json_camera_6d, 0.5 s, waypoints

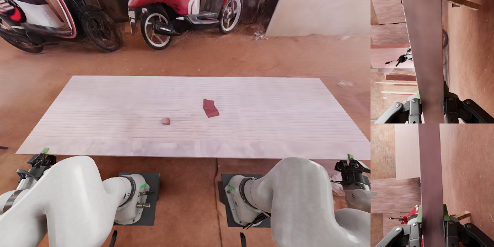R 1064 221 683, 41 -81 43, 0 47 88, 32. L -917 181 699, -6 -90 44, -4 44 90, 32. Camera 694, 0 -45 -89
{"right": {"position": [1.064, 0.221, 0.683], "rotation": [0.913, 0.361, -0.188, -0.003, 0.467, 0.884], "gripper": 0.032}, "left": {"position": [-0.917, 0.181, 0.699], "rotation": [0.998, -0.036, 0.061, -0.039, 0.438, 0.898], "gripper": 0.032}}

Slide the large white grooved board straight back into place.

{"right": {"position": [1.090, 0.198, 0.671], "rotation": [0.914, 0.355, -0.195, 0.019, 0.443, 0.896], "gripper": 0.000}, "left": {"position": [-0.896, 0.212, 0.677], "rotation": [0.999, -0.036, 0.033, -0.015, 0.420, 0.907], "gripper": 0.000}}
